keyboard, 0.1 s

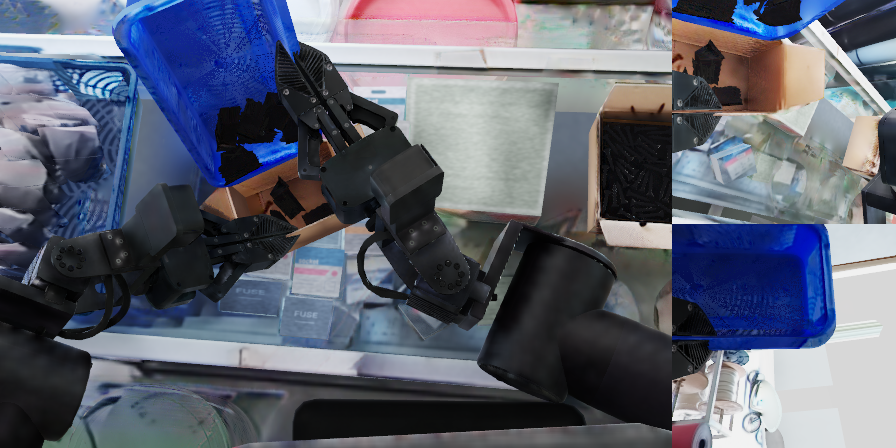R -127 642 295, -53 -1 85, 84 12 52, 2. L -161 796 158, 66 70 27, 38 0 -93, 2. Camera 860, -13 97 21, 99 13 0

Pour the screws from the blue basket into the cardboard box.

R> a5 r7 i2 l4 x2 L> x2
